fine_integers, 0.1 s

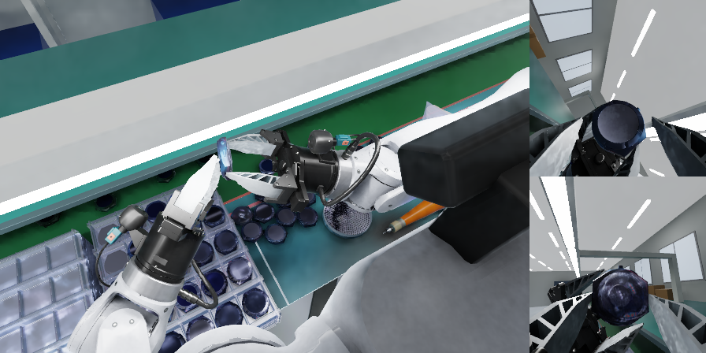R 274 88 397, 31 86 40, 95 -30 -8, 54. L 272 108 394, 44 -78 44, -51 19 84, 69. Camera 21 171 727, 51 -27 -82, -46 -89 0
27400,8774,39675,-11144,-7113,-15906,5402,27187,10816,39391,11391,934,7785,6899

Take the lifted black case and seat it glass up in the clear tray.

27379,8777,39649,-11142,-7101,-15906,1383,27343,10471,39690,11383,906,7788,6523
